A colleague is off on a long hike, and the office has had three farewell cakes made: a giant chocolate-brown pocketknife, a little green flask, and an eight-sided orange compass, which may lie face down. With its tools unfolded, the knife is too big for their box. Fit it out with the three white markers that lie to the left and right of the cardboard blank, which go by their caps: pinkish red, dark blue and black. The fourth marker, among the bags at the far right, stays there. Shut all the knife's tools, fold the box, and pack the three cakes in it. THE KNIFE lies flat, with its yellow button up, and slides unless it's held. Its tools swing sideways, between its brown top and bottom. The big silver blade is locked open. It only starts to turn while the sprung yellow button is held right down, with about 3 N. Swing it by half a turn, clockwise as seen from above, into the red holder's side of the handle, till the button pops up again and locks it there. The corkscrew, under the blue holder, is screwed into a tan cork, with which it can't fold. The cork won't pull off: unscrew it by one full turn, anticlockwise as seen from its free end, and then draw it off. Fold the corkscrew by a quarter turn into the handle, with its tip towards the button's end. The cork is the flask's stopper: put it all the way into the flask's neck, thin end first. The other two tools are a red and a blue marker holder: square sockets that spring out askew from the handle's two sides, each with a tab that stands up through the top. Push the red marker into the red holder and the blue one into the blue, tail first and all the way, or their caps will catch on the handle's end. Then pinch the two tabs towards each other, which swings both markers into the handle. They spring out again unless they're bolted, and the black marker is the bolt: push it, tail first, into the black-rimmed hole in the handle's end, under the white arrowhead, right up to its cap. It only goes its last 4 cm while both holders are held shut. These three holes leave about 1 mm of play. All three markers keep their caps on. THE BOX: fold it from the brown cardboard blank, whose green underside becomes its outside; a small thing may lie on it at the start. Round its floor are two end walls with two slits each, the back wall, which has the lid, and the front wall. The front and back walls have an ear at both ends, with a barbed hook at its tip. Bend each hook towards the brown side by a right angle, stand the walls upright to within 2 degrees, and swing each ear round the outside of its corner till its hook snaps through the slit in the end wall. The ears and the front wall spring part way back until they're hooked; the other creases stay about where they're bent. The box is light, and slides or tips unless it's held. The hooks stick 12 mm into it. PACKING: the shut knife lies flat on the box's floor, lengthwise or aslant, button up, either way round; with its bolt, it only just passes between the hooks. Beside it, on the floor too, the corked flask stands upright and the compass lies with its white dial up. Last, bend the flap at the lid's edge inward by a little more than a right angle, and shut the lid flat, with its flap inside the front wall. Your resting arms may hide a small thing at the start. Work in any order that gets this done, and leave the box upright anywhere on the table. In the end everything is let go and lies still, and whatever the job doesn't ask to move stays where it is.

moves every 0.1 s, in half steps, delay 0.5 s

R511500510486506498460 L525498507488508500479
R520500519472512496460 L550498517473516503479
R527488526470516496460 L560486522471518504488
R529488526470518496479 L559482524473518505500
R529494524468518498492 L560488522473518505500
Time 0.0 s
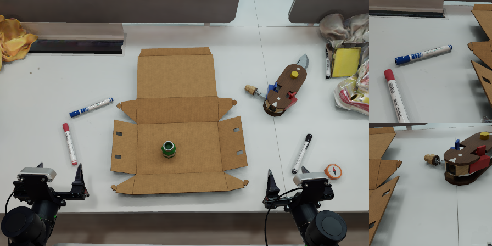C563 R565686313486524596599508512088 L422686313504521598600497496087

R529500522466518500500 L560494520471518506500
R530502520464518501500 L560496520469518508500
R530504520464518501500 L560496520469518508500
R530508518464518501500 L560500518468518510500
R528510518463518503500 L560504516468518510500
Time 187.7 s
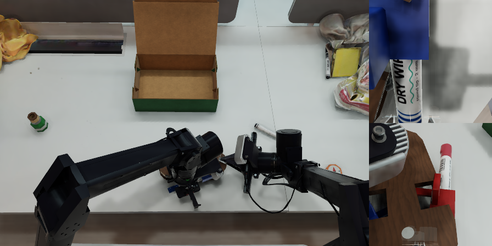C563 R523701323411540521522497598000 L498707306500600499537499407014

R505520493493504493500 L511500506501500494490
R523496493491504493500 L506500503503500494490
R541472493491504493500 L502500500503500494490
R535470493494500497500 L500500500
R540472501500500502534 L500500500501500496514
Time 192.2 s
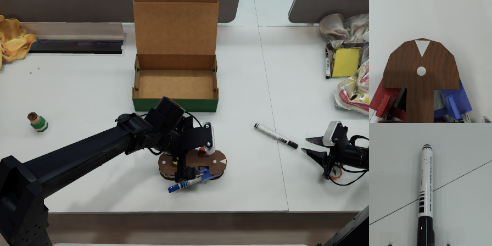C563 R586704337425548546552500585034 L510692322566575503503501400087

R498492502 L499500494
R498492502 L499500494
R497492504 L499500494
R498492502 L499500496
R498494502 L499500496
R498494502
R498494502
R498494502
R498494502
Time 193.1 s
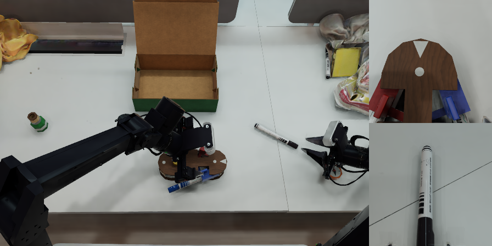C563 R586703337425548546552500585034 L510692321566575502503500400087

R500494502
R500496500
hold
hold
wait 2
R489520509 L508516501
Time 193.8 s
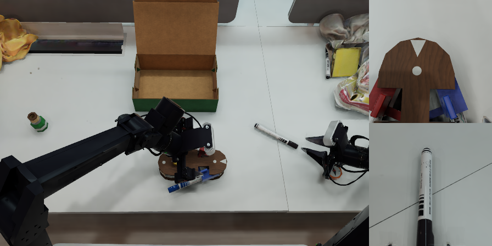C563 R586703337425547546553500585034 L510692321566575501503499400087

R480544515 L516532502
R473560523 L522544503
R473564523 L522546503502500498500
R484540516 L516528504
R495516509 L507512505
R501504504500500500466 L503502504502498500460
R500504500498500500466 L502504502500498502460
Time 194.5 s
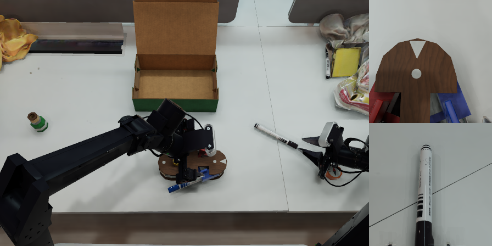C563 R583709339425547547552499585034 L512697321566575500501499400087

R500504500498500500480 L500504502500498502460
R498504500498500500486 L500504502500498502470
R498504500498500500486 L500504502500498502483
R500504500498500500486 L500504502500498502486
R500504500 L500504502500498502486
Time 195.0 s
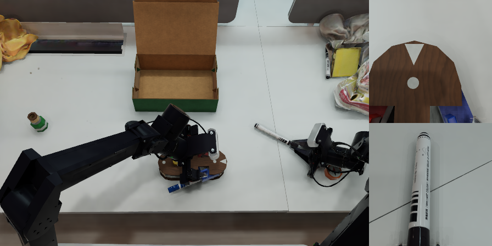C563 R580714341425547547552499585015 L514700321567574501501500400055

R498504500 L500504502500498502486
R500474500 L500504502
R500444500 L500504502
R500444500 L500504502
R489472478498486500490 L500504502
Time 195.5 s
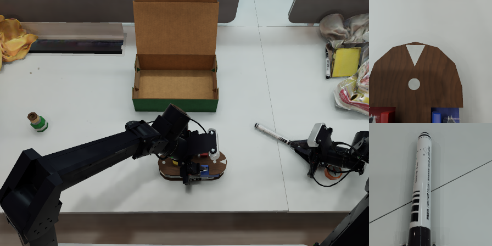C563 R580714341425547547552499585015 L514700321567574501501501400040

R479494459498472502490 L498504502
R475500446498464502490 L498504502
R473504442498462500490 L498504502
R471502442500462498490 L498504502
R469504441500460500490 L498504502
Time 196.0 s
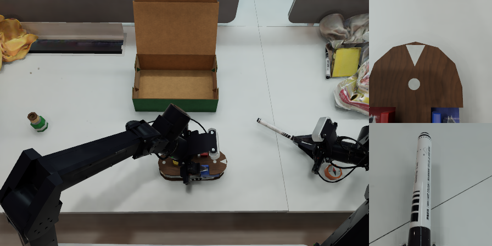C563 R580705341424547546551499586015 L514700321567574501501500400040

R467506447498462500490 L498504502
R468508455498466500490 L498504502
R472508466498472500490
R477510477496478499490 L498504502
R480512483496482499490
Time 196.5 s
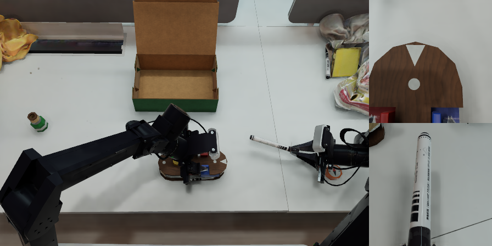C563 R574703330414545523525499597015 L514700321567574501501500400040

R481512487496486499490
R483512488494486499490
R485510488494486499490
R483510488494486499490
R485510488494488499490
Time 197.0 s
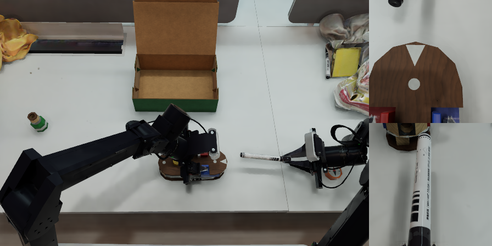C563 R568704324410544507507498600015 L514700321567574501501500400040

R491508489494492497490
R498506488494496497490
R499506490496496497490
R501504490
R501504492
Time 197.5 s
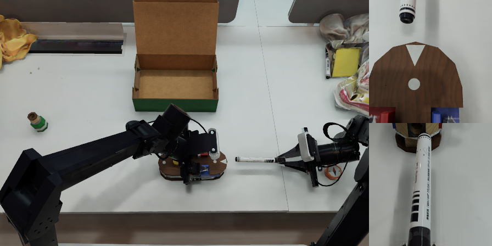C563 R564706324410544500499498600015 L514700321567574501501500400040

R501504492
R501504492
R501504492
R501504492
R501502494
R501500496
R499500496
hold
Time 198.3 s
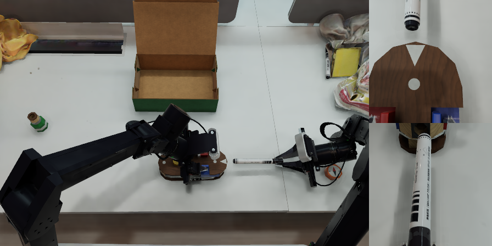C563 R564706323410544498497498600015 L514700321567574501501500400040

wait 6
R494498499498502500490
R490496501498502498490
R494498503
R489500505
R487500504
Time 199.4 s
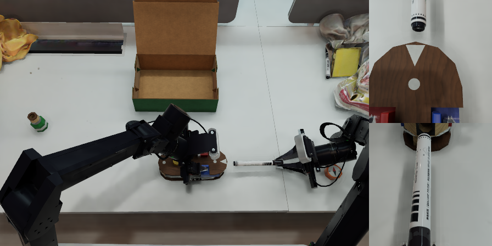C563 R564707323411545497496499600015 L514700321567574501501500400040

R485500506
R483498506
R483498506
R485498508
R485498508
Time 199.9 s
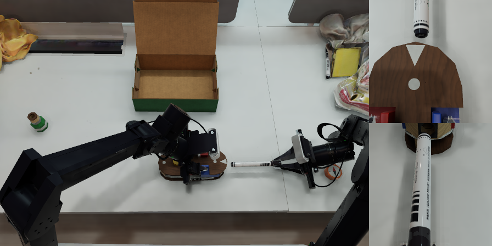C563 R562706322411546496496501600015 L514700321567574501501500400040

R483498508
R481496506
R477498505
R481500504
R484500502
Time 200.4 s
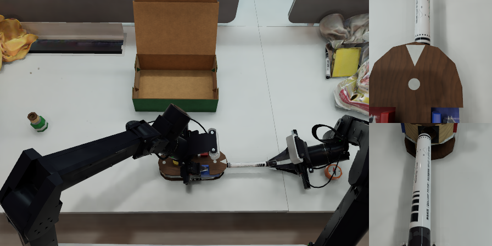C563 R559707322412547496496501600015 L514700321567574501501500400040

R484500502
R488500502
R488500502
R486500502
R483500504
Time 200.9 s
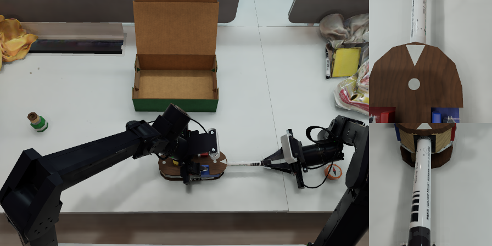C563 R555706322411546497497500600015 L514700321567574501501500400040

R483500504
R484500502
R488500502
R488500502
R486500502
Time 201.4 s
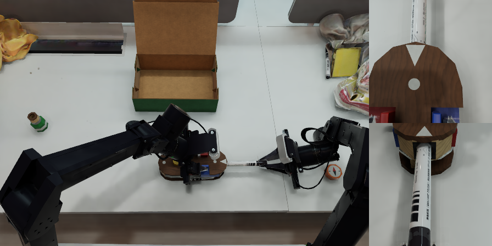C563 R551706322411546497497500600015 L514700321567574501501500400040

R483500504
R483500504
R483500504
R490500503
R488500502
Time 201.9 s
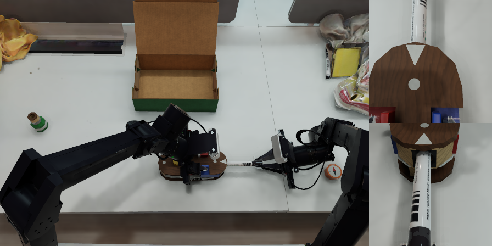C563 R548706322411546497497500600015 L514700321567574501501500400040

R486500502
R483500504
R483500504
R483500504
R487500504
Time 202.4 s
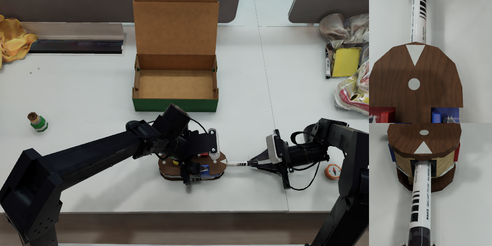C563 R545706322411546497497500600015 L514700321567574501501500400040

R488500502
R486500502
R483500504
R481500504
R481500504
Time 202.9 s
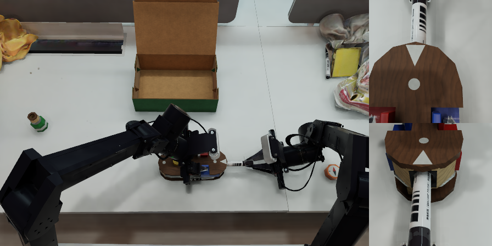C563 R542706322411546497497500600015 L514700321567574501501500400040

R488500502
R488500502
R485500504
R481500504
R483500504
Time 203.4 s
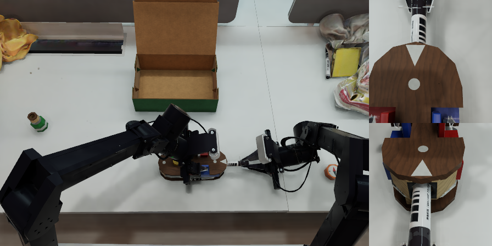C563 R539706322411546497497500600015 L514700321567574501501500400040

R484498502
R488500502
R488500502
R485500504
R481498504
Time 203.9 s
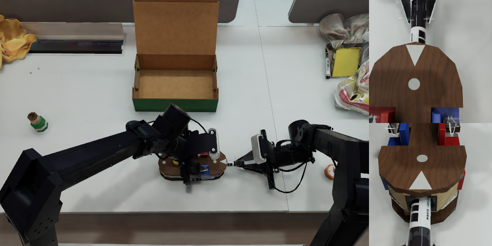C563 R535706322411546497497500600015 L514700321567574501501500400040

R482498502
R482500502
R487500504
R494500503
R494498503
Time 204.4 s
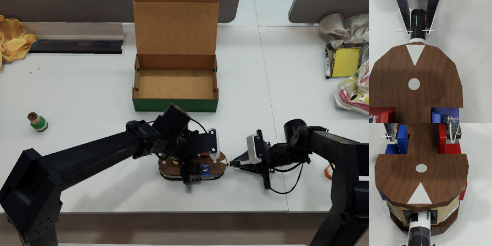C563 R532706321411546497497500600015 L514700321567574501501500400040

R494498503
R494500503
R494500503
R494500503
R494498503
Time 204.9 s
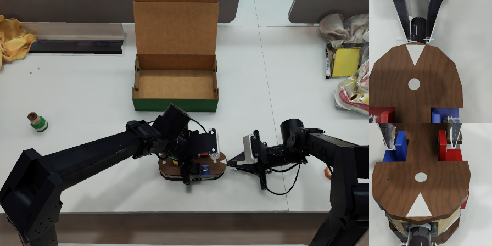C563 R531706321412547498498501600015 L514700321567574501501500400040

R494498503
R496500501 L500502500
R500500500 L500500500
R500500500502500502517 L500500500500500500523
R498500502502500502517 L500500500500500500523
R498500502502500502514 L500498500500500500516
R499498504 L503492496
R501498504 L503492496
R501498504 L505490495
R501498504 L505490495
R516456504 L491450495
R530414504 L479410493
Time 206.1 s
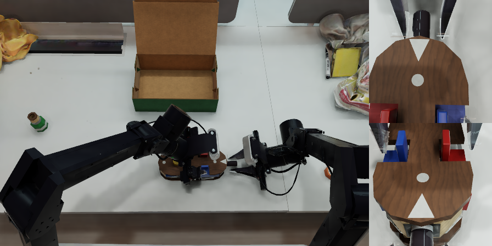C563 R531707321412547498498501600032 L514701322565576503503501400062

R524430503 L465420518499504496483
R508474497 L457458539498506498483
L456490541496506499490
L461490539496506497500
L464484544497508496500
L465484540496508497500
L463488539498508498500
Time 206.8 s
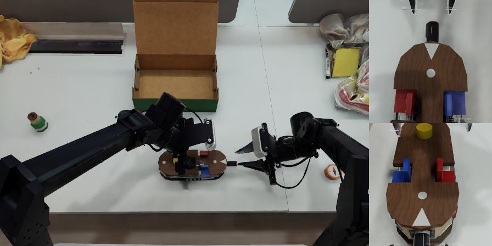C563 R534696321411546498498501600032 L507691327564577504504502400046

L462486541499508496500
L465486540497508496500
R486494502502500488540 L462488541497506496500
R472486500501500476540 L462490541497508496500
R469486502500502472540 L467490538499506496500
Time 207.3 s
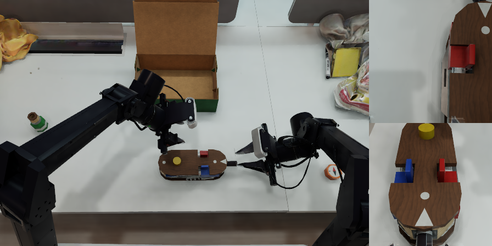C563 R534696321411546498498501600032 L497691340561579503504502400045

R471492502498504469523 L465490540499506496500
R469492504498504466510 L464490544497508496500
R471490506500504468500 L465492540497506496500
R473494507500504468500 L463494537497506496500
R471498506500504468500 L466490540497506496500
